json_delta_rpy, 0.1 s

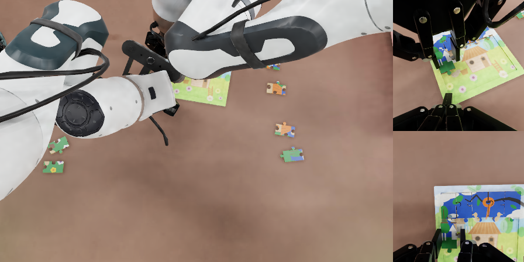R 444 19 31, 0 4 -100, -15 -99 -4, 30. L 381 50 20, 49 -27 -83, -53 -85 -4, 0. Camera -4 -24 866, 33 0 -94, 3 -100 1

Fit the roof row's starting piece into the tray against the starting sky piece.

{"right": {"position": {"x": 0.0, "y": 0.1, "z": -0.3}, "grip": 0.23}}
